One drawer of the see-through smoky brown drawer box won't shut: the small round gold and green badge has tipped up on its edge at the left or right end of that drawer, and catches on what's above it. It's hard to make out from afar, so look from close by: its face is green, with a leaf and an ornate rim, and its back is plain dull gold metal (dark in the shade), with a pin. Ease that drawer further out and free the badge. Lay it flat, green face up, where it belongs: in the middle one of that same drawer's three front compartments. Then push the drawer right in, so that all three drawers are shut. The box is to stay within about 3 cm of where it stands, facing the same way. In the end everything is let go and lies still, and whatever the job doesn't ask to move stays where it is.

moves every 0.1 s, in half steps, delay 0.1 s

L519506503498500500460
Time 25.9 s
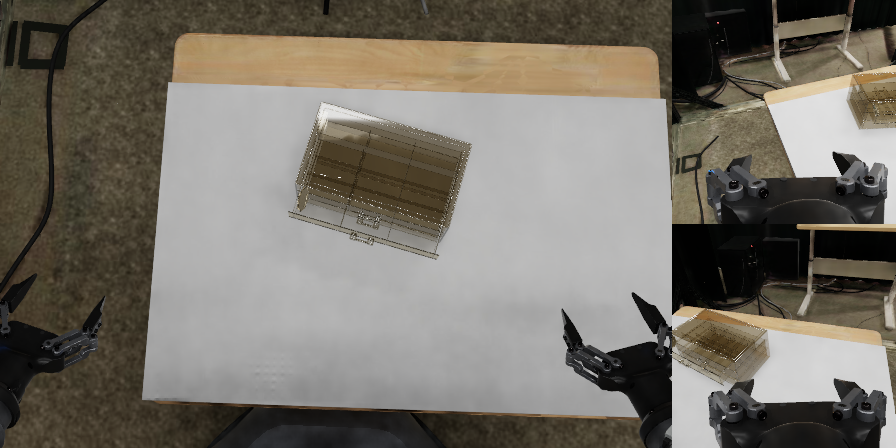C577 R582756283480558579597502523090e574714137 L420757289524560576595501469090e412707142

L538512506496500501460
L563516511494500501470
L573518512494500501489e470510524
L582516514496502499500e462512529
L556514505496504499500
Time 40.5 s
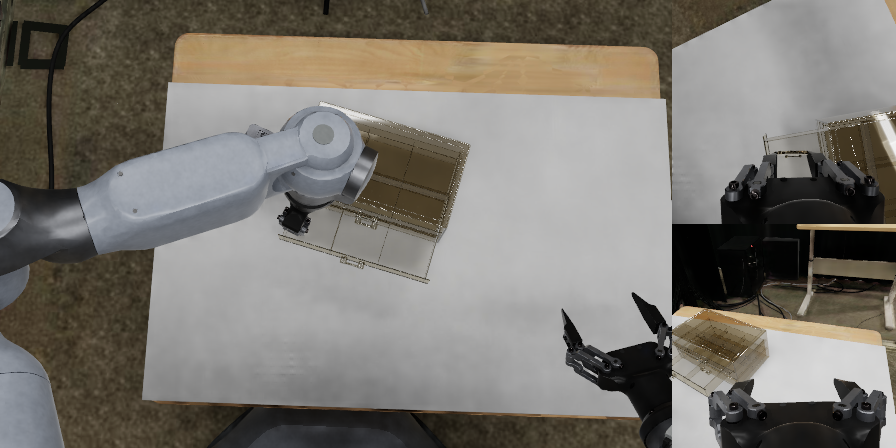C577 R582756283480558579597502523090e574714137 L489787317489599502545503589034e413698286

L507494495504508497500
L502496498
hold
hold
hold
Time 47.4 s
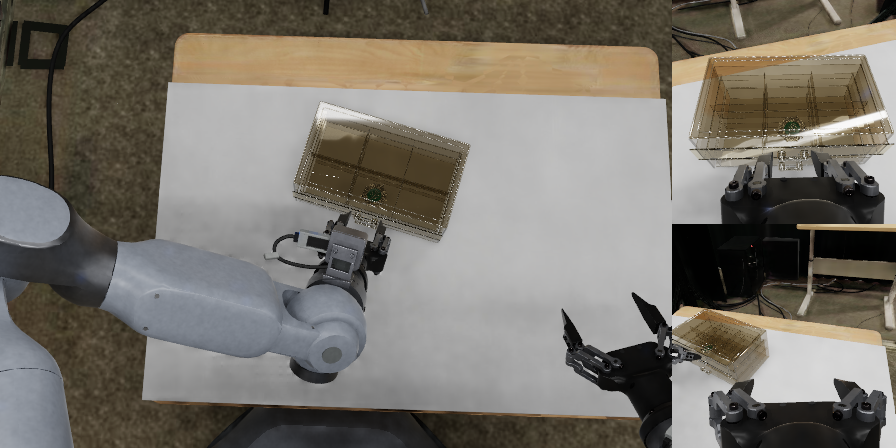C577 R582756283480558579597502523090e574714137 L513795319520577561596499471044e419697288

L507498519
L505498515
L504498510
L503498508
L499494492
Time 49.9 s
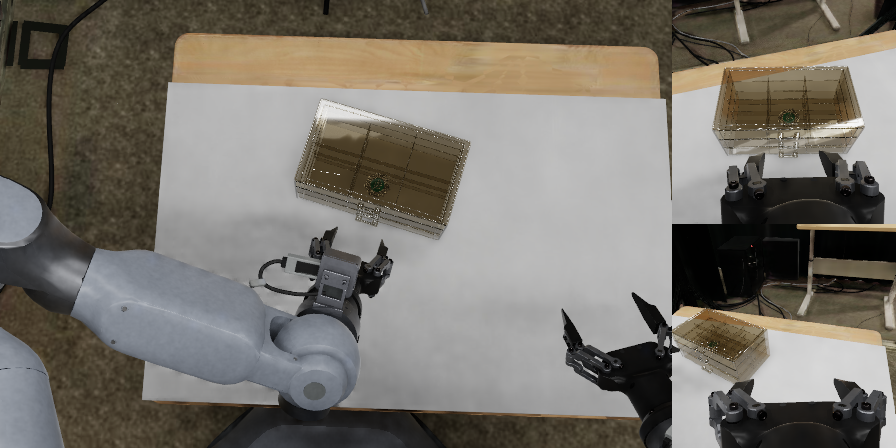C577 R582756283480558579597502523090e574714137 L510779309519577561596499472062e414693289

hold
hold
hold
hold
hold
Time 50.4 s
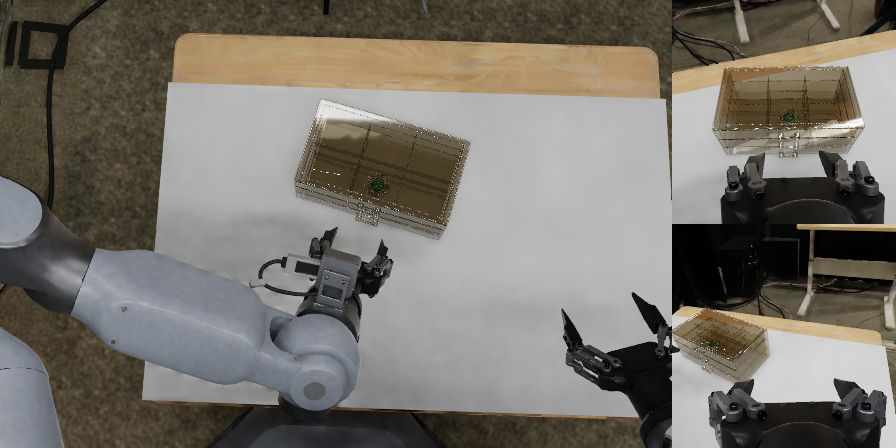C577 R582756283480558579597502523090e574714137 L510779309519577561596499472062e414693289

done
